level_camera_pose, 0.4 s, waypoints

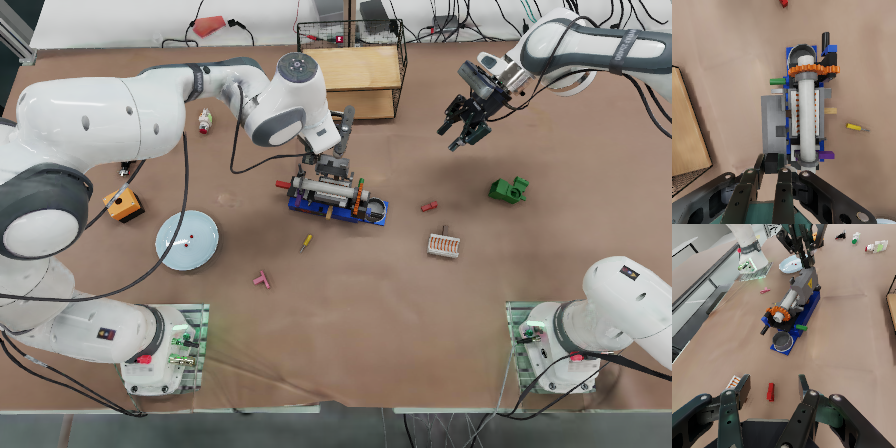R 270 835 523, -61 69 -39, -26 29 92, 60. L -68 857 499, 3 99 10, -23 10 -97, 16. Camera 1055, -2 94 33, 100 2 0
R568709381439569461474529592060 L483714375503599510477510403016

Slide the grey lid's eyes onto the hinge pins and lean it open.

R568709381439570461474529592060 L484714374503599510477511403000
